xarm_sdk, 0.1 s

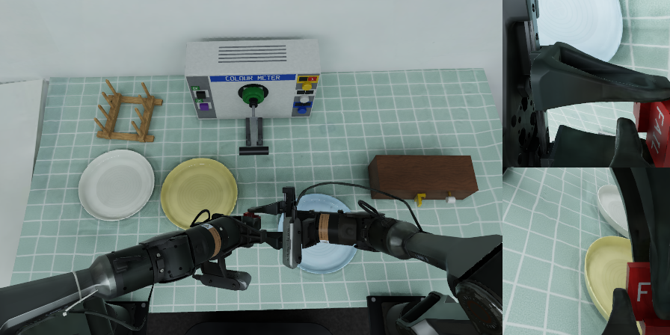R 183 3 140, 18 92 -34, 89 -1 45, 39. L 175 18 152, 40 -47 -79, 22 88 -41, 35. Camera 3 -5 858, 38 2 -92, 0 -100 -2
right.set_servo_cartesian([183.3, 3.5, 139.7, 126.5, -55.6, 137.6])
right.set_gripper_position(334)
left.set_servo_cartesian([175.2, 17.8, 152.5, -152.3, 27.5, 179.5])
left.set_gripper_position(301)

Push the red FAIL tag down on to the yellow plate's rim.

right.set_servo_cartesian([183.2, 3.4, 139.6, 126.2, -55.3, 138.0])
right.set_gripper_position(0)
left.set_servo_cartesian([175.4, 18.2, 151.4, -152.3, 27.5, 179.5])
left.set_gripper_position(0)
